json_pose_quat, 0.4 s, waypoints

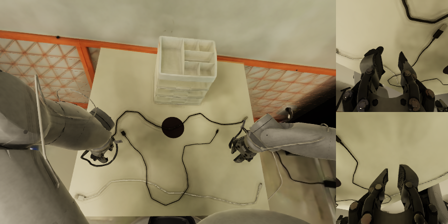R 352 -177 68, -2 0 -100, -77 -64 1, 19. L 328 346 70, 0 -1 -100, 84 -55 0, 27. Camera 125 211 863, 44 -11 -89, 2 -99 14
{"right": {"position": [0.352, -0.177, 0.068], "rotation": [0.001, 0.904, -0.427, -0.008], "gripper": 0.019}, "left": {"position": [0.328, 0.346, 0.070], "rotation": [0.003, 0.880, 0.475, -0.003], "gripper": 0.027}}

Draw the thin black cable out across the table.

{"right": {"position": [0.474, -0.135, 0.071], "rotation": [0.001, 0.962, -0.273, 0.002], "gripper": 0.020}, "left": {"position": [0.433, 0.296, 0.073], "rotation": [0.000, 0.952, 0.307, 0.001]}}
